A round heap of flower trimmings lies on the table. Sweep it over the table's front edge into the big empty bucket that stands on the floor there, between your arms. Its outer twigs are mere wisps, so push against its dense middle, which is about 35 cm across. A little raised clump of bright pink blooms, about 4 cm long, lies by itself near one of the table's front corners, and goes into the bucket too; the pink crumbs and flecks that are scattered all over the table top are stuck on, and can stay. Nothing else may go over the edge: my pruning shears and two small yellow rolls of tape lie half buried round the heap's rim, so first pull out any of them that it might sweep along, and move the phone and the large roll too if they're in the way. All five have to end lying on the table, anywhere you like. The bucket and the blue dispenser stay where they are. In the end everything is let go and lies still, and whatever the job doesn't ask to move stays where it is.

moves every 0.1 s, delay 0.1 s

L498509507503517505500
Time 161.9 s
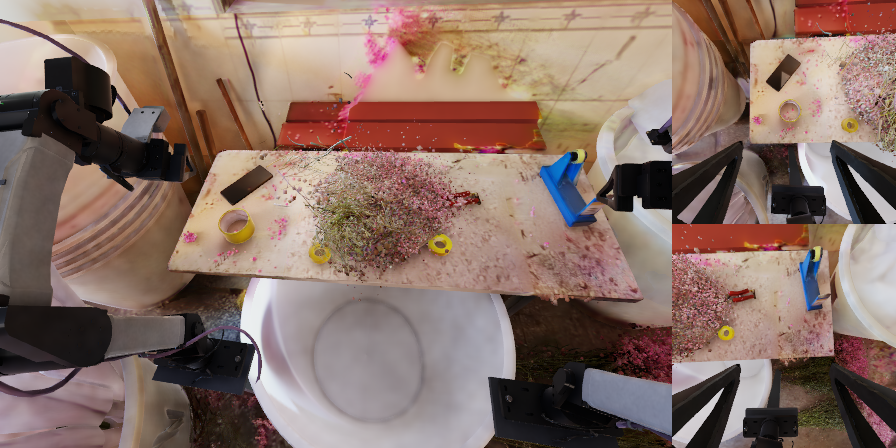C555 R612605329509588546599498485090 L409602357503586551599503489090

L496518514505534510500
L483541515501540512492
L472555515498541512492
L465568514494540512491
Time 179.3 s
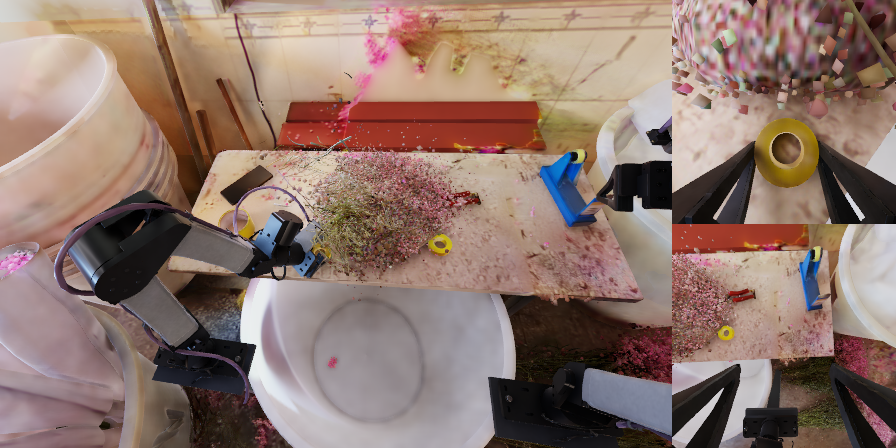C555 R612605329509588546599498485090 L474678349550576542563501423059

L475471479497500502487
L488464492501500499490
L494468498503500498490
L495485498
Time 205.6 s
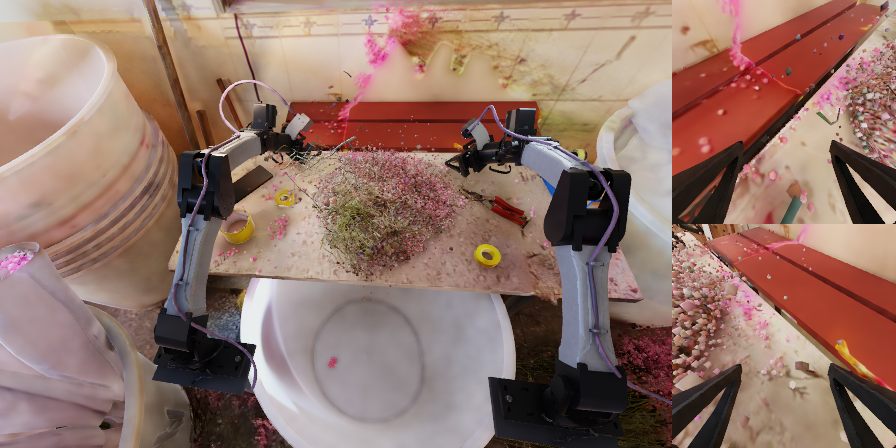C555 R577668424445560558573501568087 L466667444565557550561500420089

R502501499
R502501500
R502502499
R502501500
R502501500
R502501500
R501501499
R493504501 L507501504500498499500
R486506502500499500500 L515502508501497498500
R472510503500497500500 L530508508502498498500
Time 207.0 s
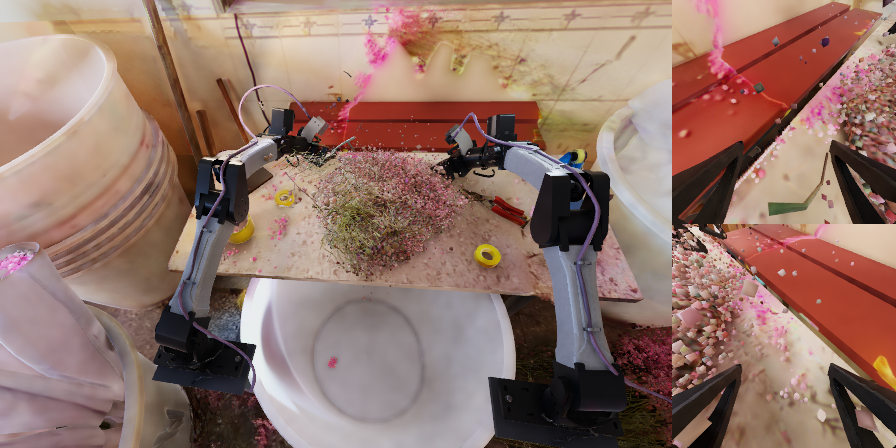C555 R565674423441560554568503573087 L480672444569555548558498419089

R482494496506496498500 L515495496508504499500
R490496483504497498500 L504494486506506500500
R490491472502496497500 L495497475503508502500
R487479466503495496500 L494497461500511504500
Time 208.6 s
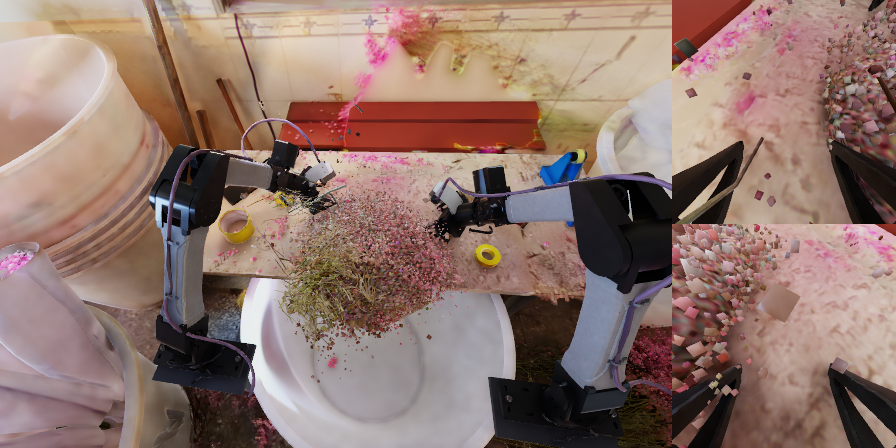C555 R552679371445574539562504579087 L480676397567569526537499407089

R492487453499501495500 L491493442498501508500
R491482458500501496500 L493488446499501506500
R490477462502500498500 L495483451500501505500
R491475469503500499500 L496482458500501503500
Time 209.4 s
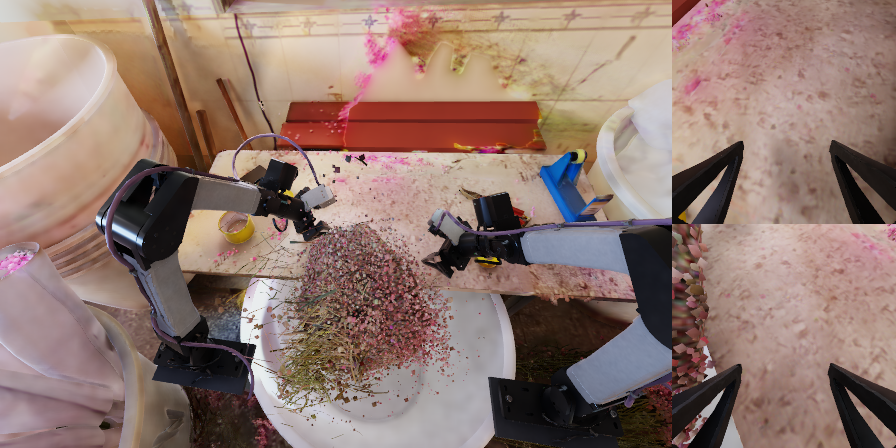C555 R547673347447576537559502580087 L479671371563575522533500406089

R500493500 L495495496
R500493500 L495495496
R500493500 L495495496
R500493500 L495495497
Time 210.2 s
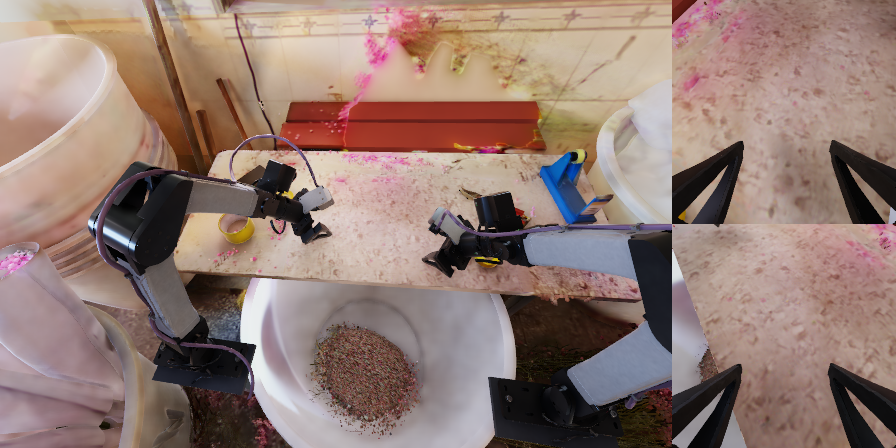C555 R547671347448576539560500580087 L478669369562575523534500406089

hold
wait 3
R513497482490505495500 L485496488493495506500
R526494464480510491500 L469491475485490513500
R532470466483513491500 L464468475488487512500
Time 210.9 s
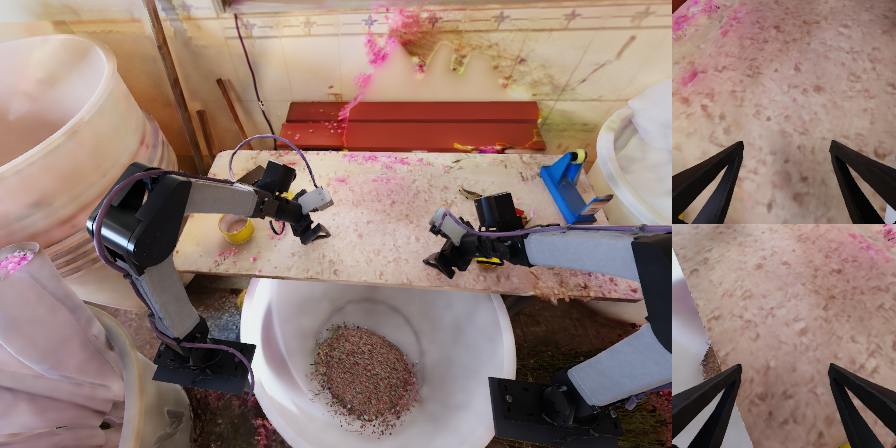C555 R548670344450578537562502579087 L476669368559577522536499407089

R533451476489514492500 L465450480492486510500
R528442492497513495500 L472443491498487506500
R524441501501512497500 L477443500501489504500
R518458502500509498500 L485457505502492502500
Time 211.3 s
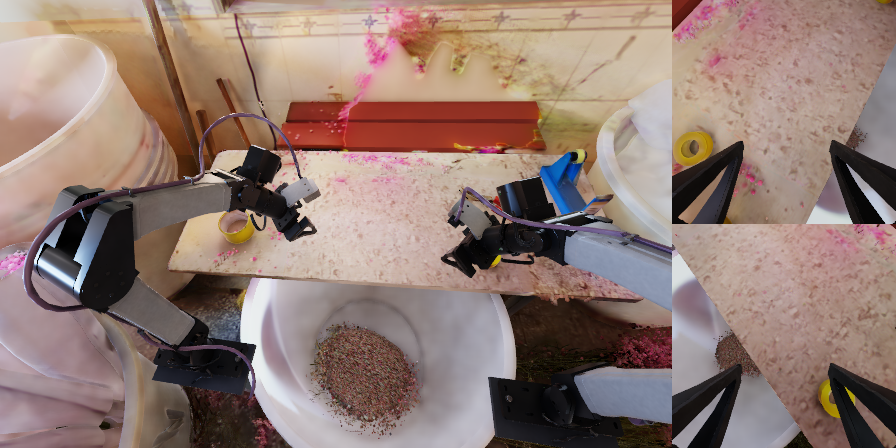C555 R556653339459582539570502571087 L468652362551582525546498411089

R513471502500506498500 L489469505501494501500
R509486502499504499500 L492485504500496501500
R506493502 L495493504499497501500
R504495503 L497495505
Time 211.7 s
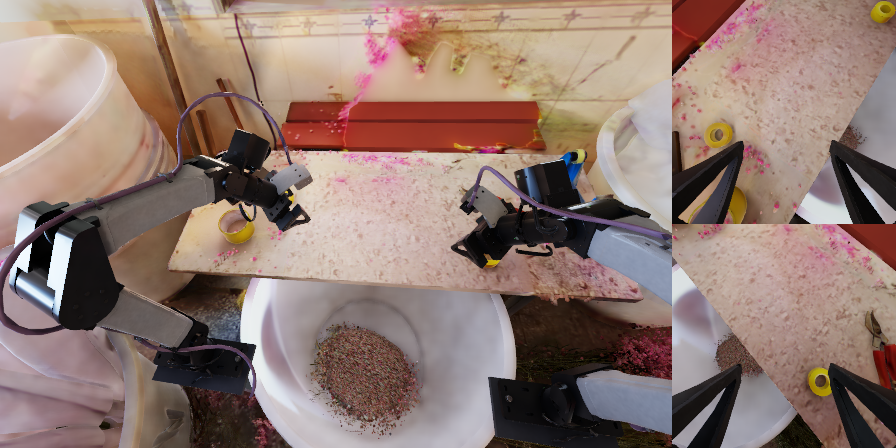C555 R559645338462583541574501567087 L465644362549582529551500414089

R503494505 L499494506
R503493506 L499493507
R502493507 L500492508
R502493506 L500494507
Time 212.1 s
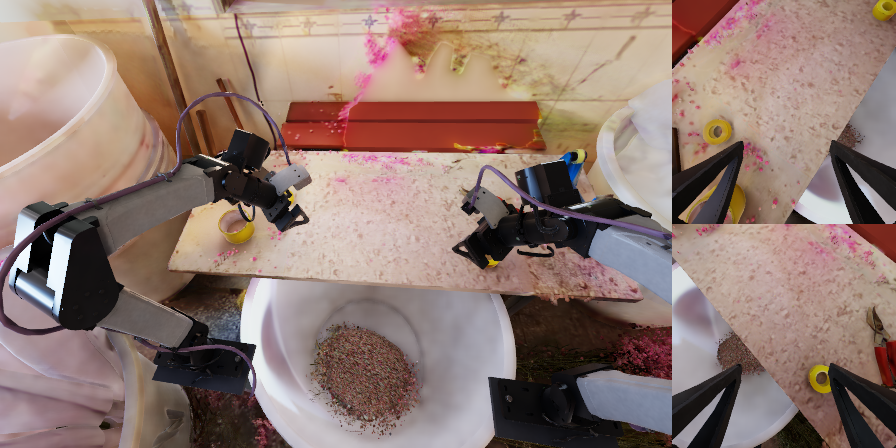C555 R560645338462583541575501566087 L464643362549582529552500414089

R501496505 L500498504
R501499502
L500502500
hold
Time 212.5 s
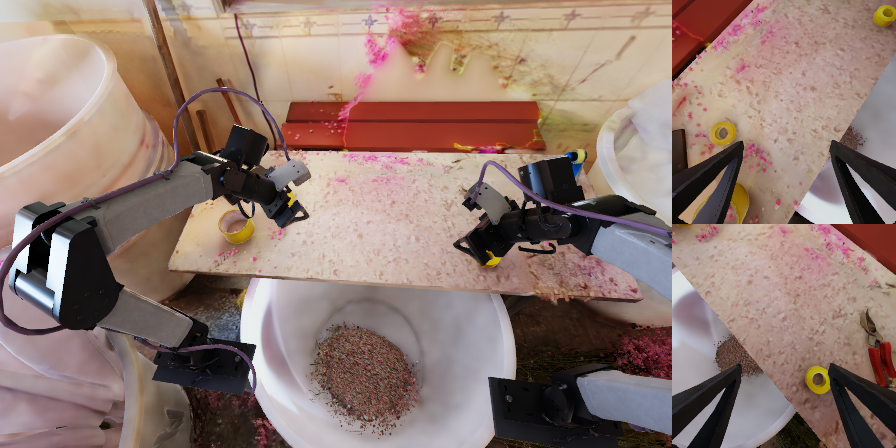C555 R560643339462582542575500566087 L464642364549582531552501415089

hold
hold
hold
hold
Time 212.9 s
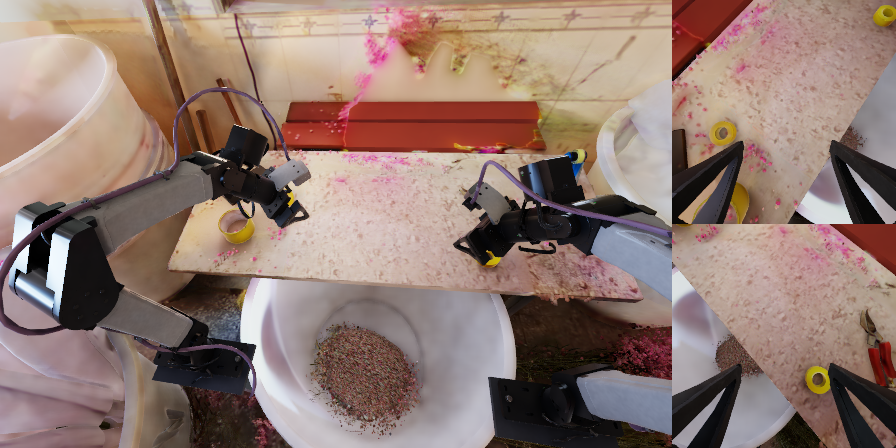C555 R560643339462582542575500566087 L464642364549582531552501415089

hold
hold
hold
hold
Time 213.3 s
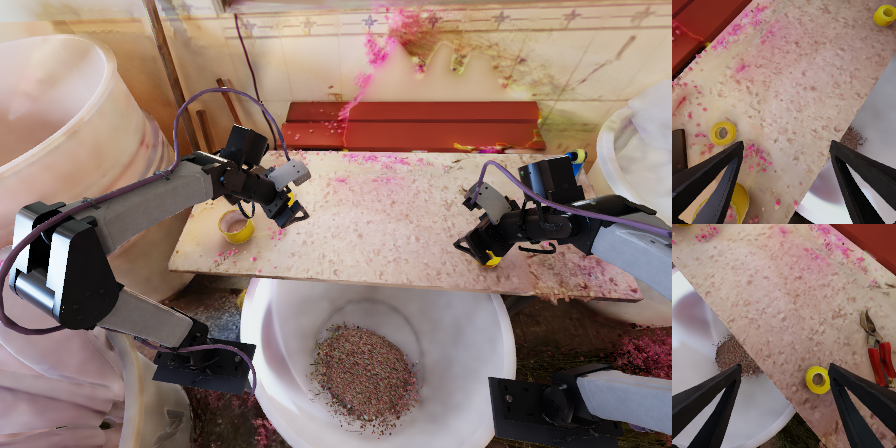C555 R560643339462582542575500566087 L464642364549582531552501415089

hold
hold
hold
hold
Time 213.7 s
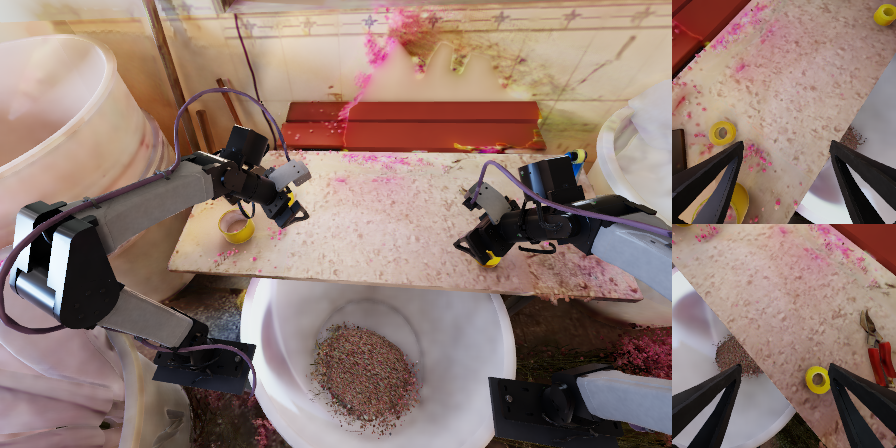C555 R560643339462582542575500566087 L464642364549582530552501415089

done
